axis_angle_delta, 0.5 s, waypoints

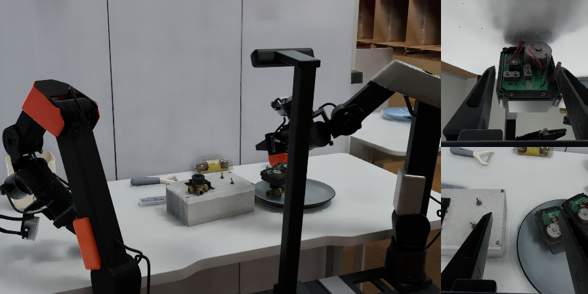R 273 -113 172, 93 14 -34, 16 -99 0, 63. L 200 342 39, -16 -60 -79, 97 -22 -2, 60. Camera -902 494 528, 89 -36 -26, -38 -93 0

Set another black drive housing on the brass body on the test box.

right position: 0.0 0.0 0.0
left position: 0.0 -0.2 0.0; rotation: 0.76 0.09 -0.65 0.4; gripper: 3.9
